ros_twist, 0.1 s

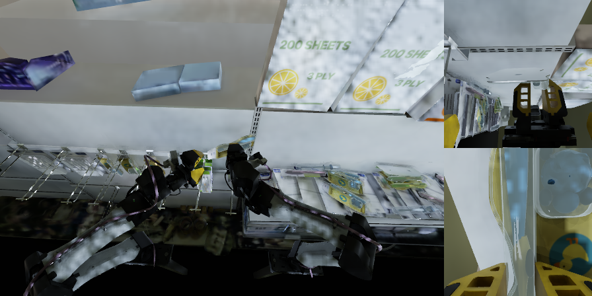R 321 -31 355, 98 18 -4, -4 2 -100, 18. L 253 83 339, 71 -70 -7, 4 -5 100, 93. Camera -99 -8 882, 62 2 -79, 5 -100 1

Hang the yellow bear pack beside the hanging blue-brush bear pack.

right_twist: {linear: {x: -0.001, y: -0.001, z: 0.003}, angular: {x: 0.00, y: 0.00, z: 0.00}}
right_gripper: {position: 0.000}
left_twist: {linear: {x: 0.079, y: -0.019, z: -0.005}, angular: {x: -0.01, y: -0.02, z: 0.03}}
left_gripper: {position: 0.094}
